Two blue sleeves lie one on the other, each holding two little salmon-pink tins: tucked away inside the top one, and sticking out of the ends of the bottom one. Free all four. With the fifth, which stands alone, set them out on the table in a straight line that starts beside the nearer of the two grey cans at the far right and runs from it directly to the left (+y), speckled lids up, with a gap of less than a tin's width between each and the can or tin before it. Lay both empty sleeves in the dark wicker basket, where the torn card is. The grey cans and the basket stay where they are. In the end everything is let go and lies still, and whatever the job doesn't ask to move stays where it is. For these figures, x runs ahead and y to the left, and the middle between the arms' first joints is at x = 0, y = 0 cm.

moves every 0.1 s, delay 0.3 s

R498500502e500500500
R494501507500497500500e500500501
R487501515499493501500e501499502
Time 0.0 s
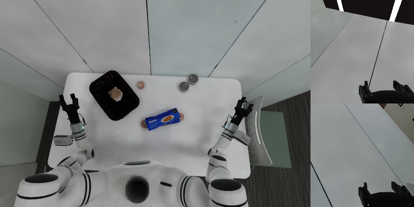C574 R625695308554479582577552462062e562663230 L394671312485448584594466495062e414664230

R481501522498489501500e500499504
R475502528497486501500e498500505
R467503533496483501500e498499506
R461504535496481501500e498499507
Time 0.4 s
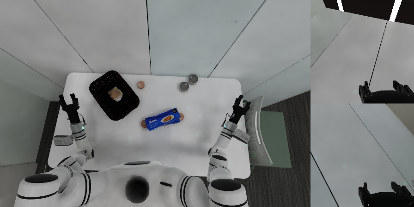C574 R621695312549481585578553467062e562662230 L394671312485448584594466495062e414664230

R455506537494480501500e498499508
R449507537493478501500e497499508
R444509535492477500500e497498509
R440512532490476499500e501497509
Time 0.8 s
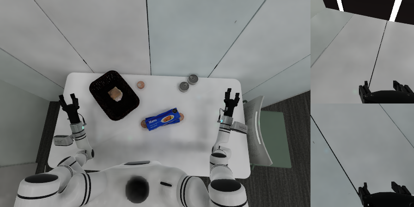C574 R607697325526487596583553485062e563662233 L394671312485448584594466495062e414664230

R440512528489476497500e501497510
R440513524489477496500e502496510
R437517520488477495500e503495511
R442515516487478493500e502495512
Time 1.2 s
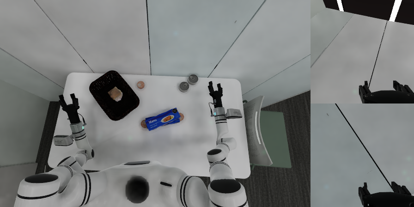C574 R584702339492500600584554507062e562661236 L394671312485448584594466495062e414664230

R446515513487479491500e501495512
R447516509488480489500e501494513
R451515506489481488500e501494513
R456513505491483486500e501494513
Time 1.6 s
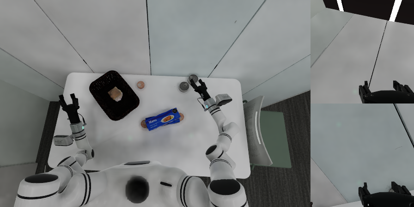C574 R561708345464517592582552522062e562660240 L394671312485448584594466495062e414664230

R459512504492484485500e500494512
R461509504494486485500e499494512
R464507504496487484500e499494511
R465505502498488485500e499494511
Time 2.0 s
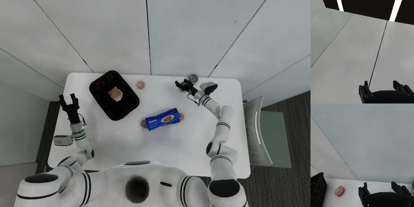C574 R538716348444542572582543538062e563657245 L394671312485448584594466495062e414664230

R466503502500488485500e499494511
R467501501501489486500e499494511
R467499500502490488500e499494510
R468498498503490489500e499494509
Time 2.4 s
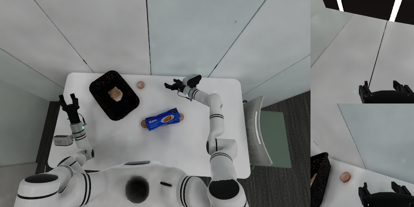C574 R524720348443557559581531549062e562655249 L394671312485448584594466495062e414664230

R469498497504491490500e499494509
R470497496504491491500e499494508
R472497494504492493500e499495508
R474497494504492494500e499495507
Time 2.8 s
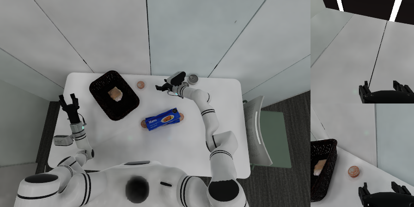C574 R508721346446567551577515563062e562653253 L394671312485448584594466495062e414664230

R478498493504493495500e499496506
R481498494503495497500e499496505
R485499494502496497500e499497504
R490499496502496498500e499498503
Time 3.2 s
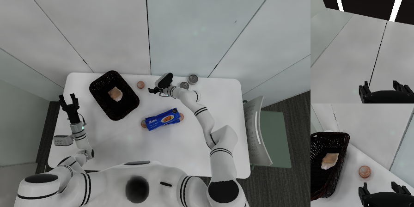C574 R497721343447570547570505571062e562651256 L394671312485448584594466495062e414664230

R493498499502497499500e500498502
R497499500e500499501
R500499501
hold
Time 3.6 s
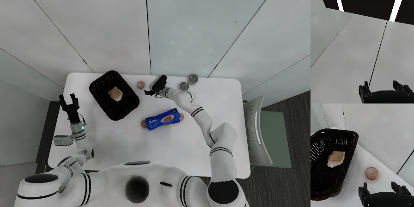C574 R491721340446571546565501576062e561650257 L394671312485448584594466495062e414664230

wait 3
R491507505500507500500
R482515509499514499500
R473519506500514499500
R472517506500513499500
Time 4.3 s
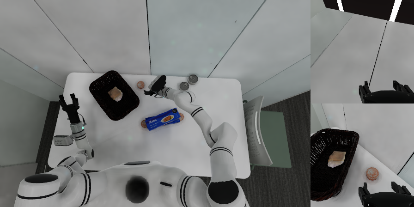C574 R491721340446571546565500576062e561650258 L394671312485448584594466495062e414664230

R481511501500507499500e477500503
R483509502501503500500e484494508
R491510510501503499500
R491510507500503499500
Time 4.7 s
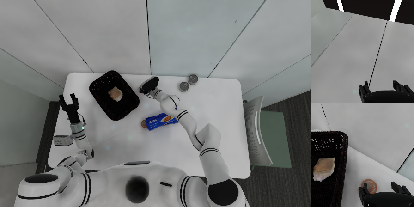C574 R484728345459572556581501558062e547653257 L394671312485448584594466495062e414664230

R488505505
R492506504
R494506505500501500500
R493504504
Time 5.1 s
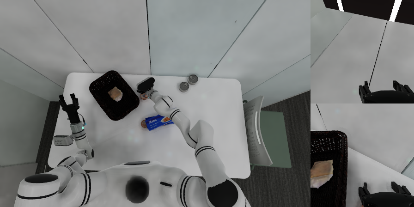C574 R480732348462572558584500554062e541651260 L394671312485448584594466495062e414664230

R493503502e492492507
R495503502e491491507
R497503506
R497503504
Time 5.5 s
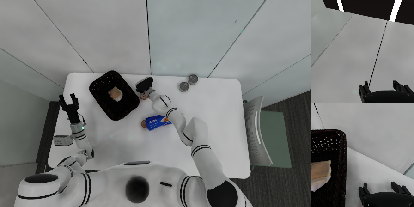C574 R479735349463572559585500553062e535648262 L394671312485448584594466495062e414664230

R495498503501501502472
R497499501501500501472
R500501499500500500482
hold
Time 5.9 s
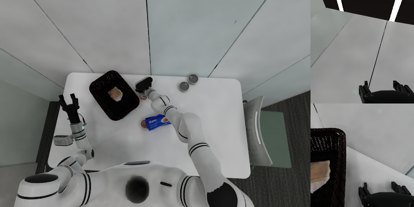C574 R478736351463572559585500553057e531645265 L394671312485448584594466495062e414664230

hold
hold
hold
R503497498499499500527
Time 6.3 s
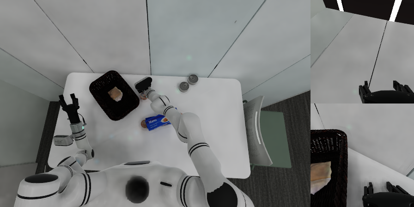C574 R477736351463571560584500554035e531645265 L394671312485448584594466495062e414664230

R505494495499498500527
R514489492499492497518
R519486488498487496500
R522487483498486498500
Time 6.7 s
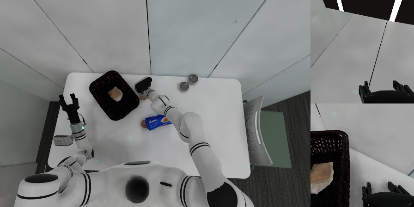C574 R476735349461571558584502554051e535644266 L394671312485448584594466495062e414664230

R522490478498485498500
R521495472498484498500e538487502
R519496473498485498500
R514498484498492499500
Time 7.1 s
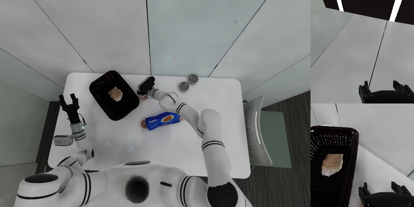C574 R480729342453574548571499570061e551642268 L394671312485448584594466495062e414664230

R508503487498492500500
R502507483499488499500
R502507487498494500500
R495508496
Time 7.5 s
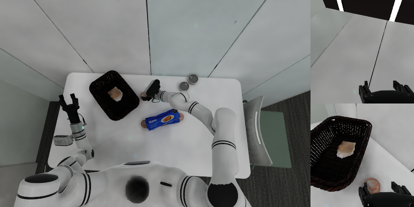C574 R486728333446576537556499583061e561639268 L394671312485448584594466495062e414664230

R493510503
R491511501
R492506500
R494505500
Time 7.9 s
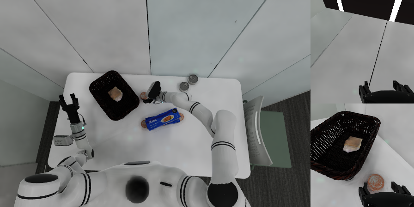C574 R486731330444577532549499587061e561641266 L394671312485448584594466495062e414664230

R494505502
R493505502
R493505501
R493505501
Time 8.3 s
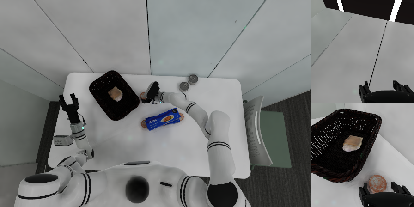C574 R484734331444577532549500587061e556643266 L394671312485448584594466495062e414664230

R495504500
R496501499499499500473
R498500499500499500473
R499499500500500500482
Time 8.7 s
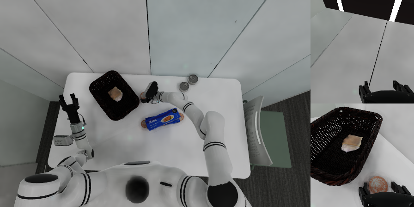C574 R483736332444577532549500587061e552644266 L394671312485448584594466495062e414664230

R499500500500500500486
R501501500500500500486
R500500500500500500486
hold
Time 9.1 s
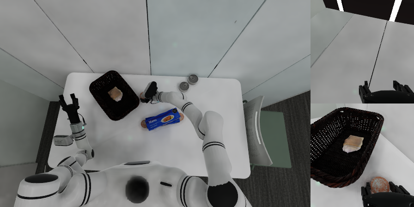C574 R481736332444577531549500587049e551644266 L394671312485448584594466495062e414664230

hold
hold
hold
R508491499
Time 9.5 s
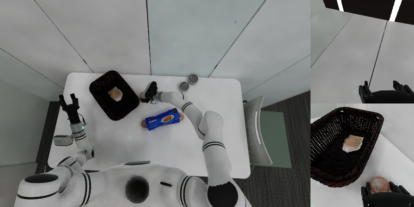C574 R482736332444577531548500587049e551644266 L394671312485448584594466495062e414664230

R515481498
R529482508501504499490
R538487516501508499490
R530493513501507499490
R528496514501508499490
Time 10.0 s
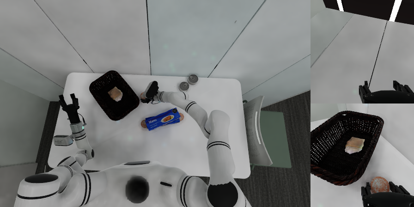C574 R484732331443577531549501587049e557642267 L394671312485448584594466495062e414664230

R529497516501510500490
R533497519501511500490
R533499519500511500490
R530500518500510500490
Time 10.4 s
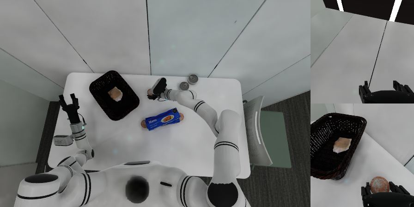C574 R496729336448577537559501581049e565639266 L394671312485448584594466495062e414664230

R527500517500509500490
R518500511500506500490
R508506508500504500490
R501511507
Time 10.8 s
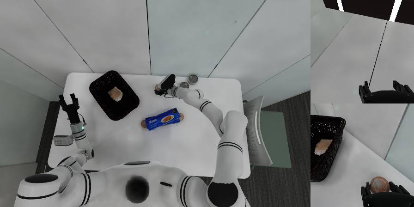C574 R508728343453577544569500572049e568639265 L394671312485448584594466495062e414664230

R497512504
R494506501
R496505501
R496505503
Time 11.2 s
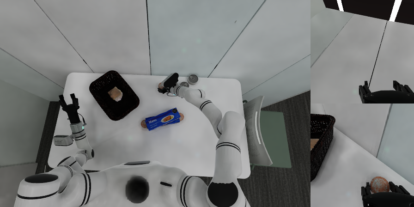C574 R512731346456577547573499569049e566640265 L394671312485448584594466495062e414664230

R496507502
R495507501
R495506501
R495505501
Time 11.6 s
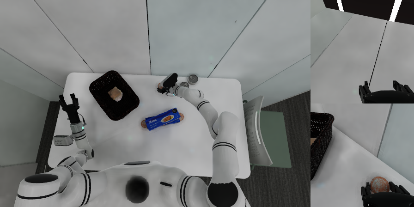C574 R511734347456577547573500569049e562642265 L394671312485448584594466495062e414664230

R496502500500500500514
R498500500500501500514
R499499501500500500511
R503500501
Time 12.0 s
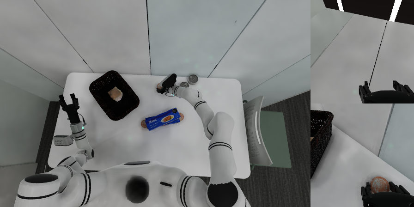C574 R510736348456577547573500569050e558643265 L394671312485448584594466495062e414664230

hold
hold
hold
hold
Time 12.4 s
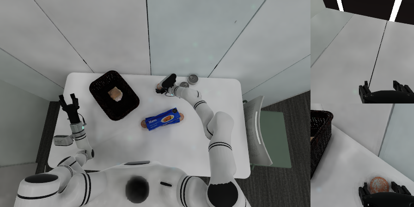C574 R510736348456577547573500568061e558643266 L394671312485448584594466495062e414664230

R500497501
R500494501
R499491502
R500491503
R500490503
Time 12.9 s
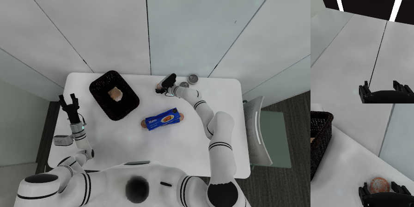C574 R509736347456577546573501568061e558643266 L394671312485448584594466495062e414664230

R499489503
R505481497501496499500
R510474490501492499500
R522479483500488498460
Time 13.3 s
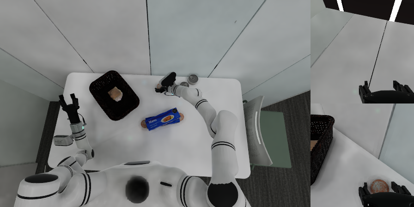C574 R509732348456577546573501568061e562641266 L394671312485448584594466495062e414664230

R528487477500485498460
R520493481499490499469
R518493480498490499488
R519489476499485499500
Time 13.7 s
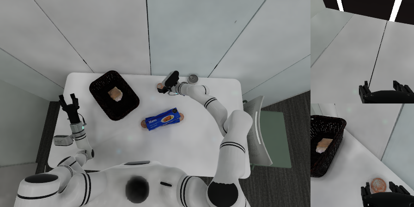C574 R511724344452577541564499577050e571636266 L394671312485448584594466495062e414664230

R518492482499490500500
R518493481499490500500
R520490476499486499500
R518493483499490499500
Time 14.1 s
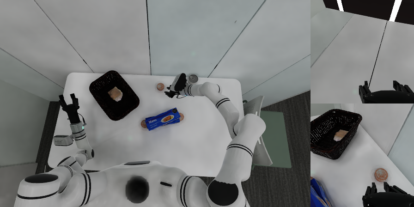C574 R519720333446579530547499588020e579634262 L394671312485448584594466495062e414664230

R517492483499490499500
R519490476499486499500
R518492482500490499500
R517494481500489499500
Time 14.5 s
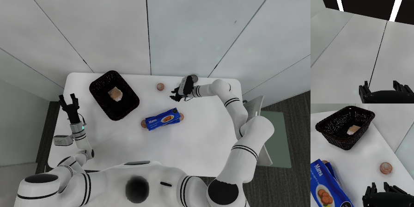C574 R525718326443579521533499594020e582632260 L394671312485448584594466495062e414664230

R518493475499484499500
R515495483499490499500
R512495483500489500500
R515497475500483500500
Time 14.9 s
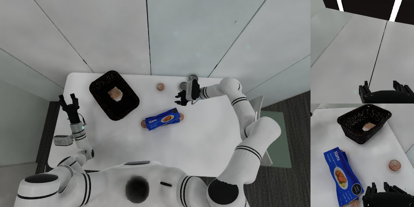C574 R533715315441580507512499599020e585629260 L394671312485448584594466495062e414664230

R513498483499490500500
R508500485500491500500
R510502482500488500500
R512503481499489500500
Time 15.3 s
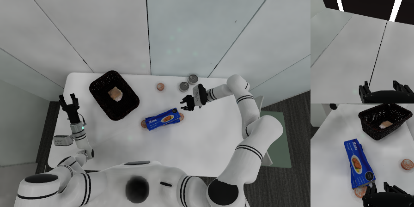C574 R539714307441581497494500600020e585627260 L394671312485448584594466495062e414664230

R504501490500494500500
R502501491500495500500
R505502490500494500500
R507503490499494500500
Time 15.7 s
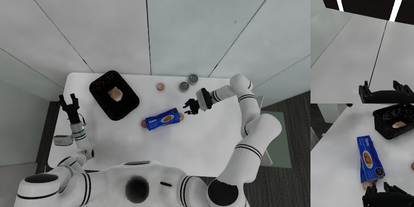C574 R543714300443581488479500598020e584627262 L394671312485448584594466495062e414664230

R503502493500495500500
R501501493500496500500
R502501493500496500500
R505502493500496500500
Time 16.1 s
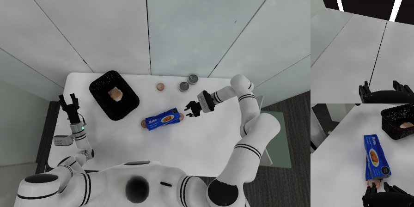C574 R545715297444581484472500596020e584627262 L394671312485448584594466495062e414664230

R504502493500496500500
R501501496
hold
hold
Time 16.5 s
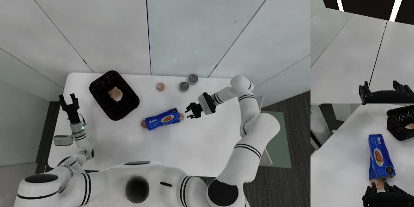C574 R546715294445581480466500594020e583627262 L394671312485448584594466495062e414664230

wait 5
R493509500500499500500
R487517500500498499500
R488513500
R490511499
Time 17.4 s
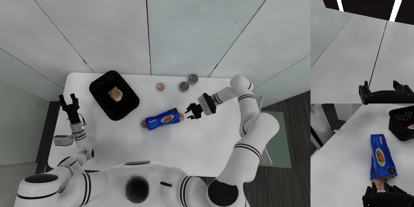C574 R546716293445581479465500594020e583628263 L394671312485448584594466495062e414664230

R492512498
R491513497
R493511497
R495509498
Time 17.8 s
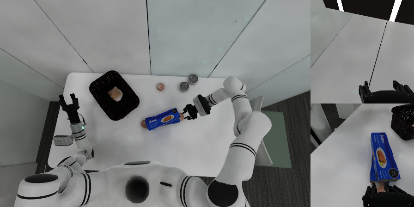C574 R542721293446581478463500593020e579630264 L394671312485448584594466495062e414664230

R496507498
R496507498
R496507498
R496507498
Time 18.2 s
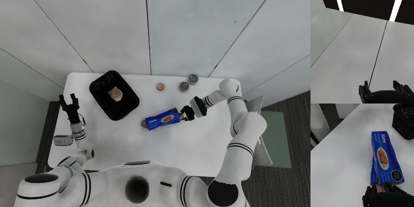C574 R539725292446581478463500593020e578633264 L394671312485448584594466495062e414664230

R498505499
R499503500500500500481
R500501500500500500481
R499500500500500500490
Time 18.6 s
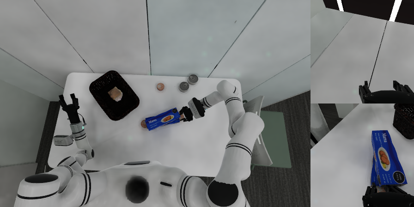C574 R537727292446581478463500593020e577634263 L394671312485448584594466495062e414664230

hold
hold
hold
hold
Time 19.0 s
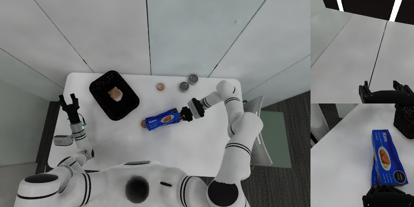C574 R537728292446581478463500593001e576634264 L394671312485448584594466495062e414664230

R503494502
R505488503
R504490502
R501496501
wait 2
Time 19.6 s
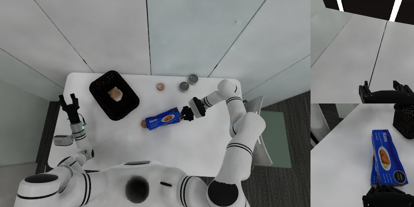C574 R539726292446582478463501593001e578633263 L394671312485448584594466495062e414664230

hold
R500500509500508500500
R500500519500516500500
R502501524501519500500
R502501523501519500500
R500501524501519500500
